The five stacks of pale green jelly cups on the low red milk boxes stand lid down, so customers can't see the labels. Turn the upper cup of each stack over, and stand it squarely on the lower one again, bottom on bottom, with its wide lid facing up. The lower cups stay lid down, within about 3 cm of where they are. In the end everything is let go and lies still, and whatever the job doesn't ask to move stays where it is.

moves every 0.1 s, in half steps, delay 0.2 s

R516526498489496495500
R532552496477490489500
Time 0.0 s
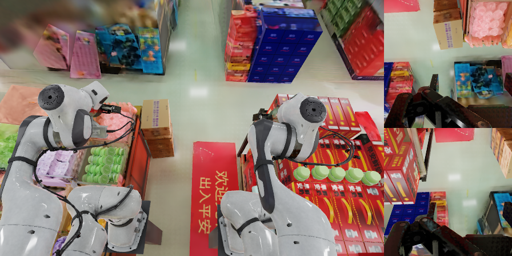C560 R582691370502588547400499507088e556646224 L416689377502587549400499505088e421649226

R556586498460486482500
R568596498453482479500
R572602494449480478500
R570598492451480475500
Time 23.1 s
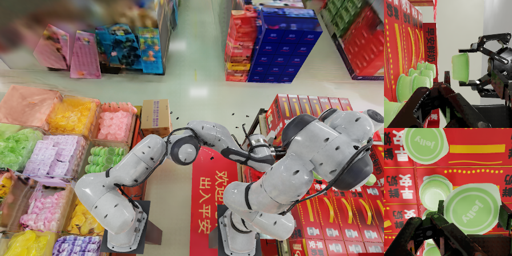C560 R682754359500600499504501600068e591631309 L650752364599500511500400500059e490698340

R631502469 L493508505
R629504467 L493508507
R629510463 L495510507
R629512463 L494510505
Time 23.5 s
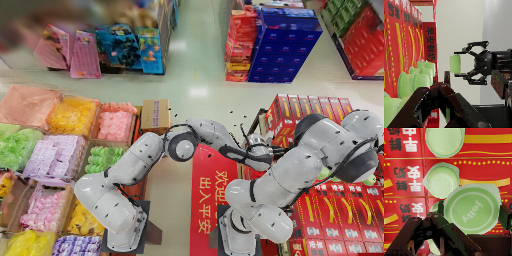C560 R710755351500600499504501600068e606642316 L649751363599500510500400500059e488696342

R626522461 L495510507
R624530460 L495510507
R597542469 L496506504
R570546478
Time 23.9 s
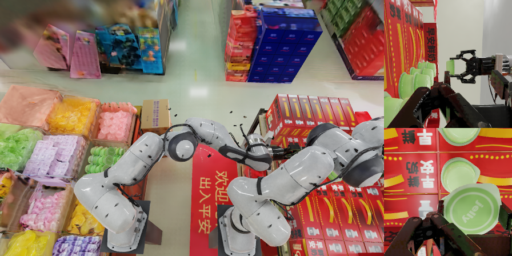C560 R735761342500600499504501600068e622658316 L648752364599500511500400501059e488696342

R534540494
R516534500
R504518504
R504502504
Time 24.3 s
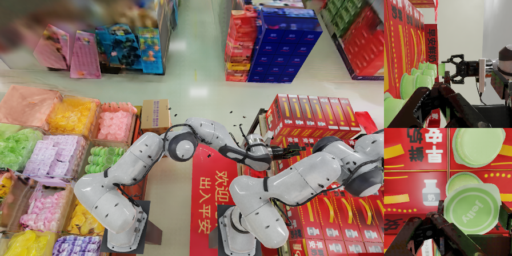C560 R745770339499600499503501600068e632671315 L648753364599500511500400501059e488696342

R502494502
R500496500
hold
hold
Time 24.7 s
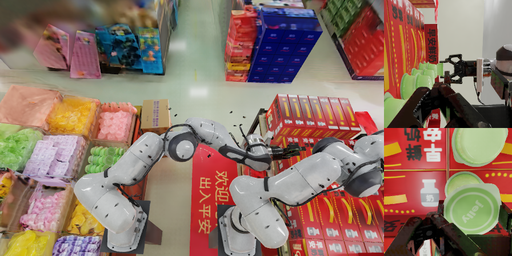C560 R745771339499600499503501600068e632673315 L648753364599500511500400501059e488696342

hold
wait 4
R500512500
R502524500
R504528500
